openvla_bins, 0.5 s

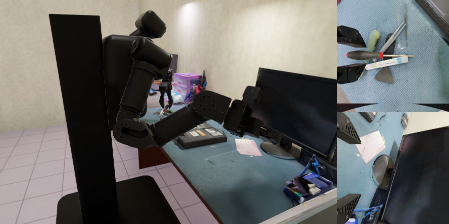R 361 100 845, 59 35 72, 70 23 -68, 108. L -13 -39 1571, 4 90 44, -96 -9 28, 39. Camera 500, 0 -95 -32

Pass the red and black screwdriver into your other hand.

128 128 128 128 128 128 255 128 130 129 129 128 127 0
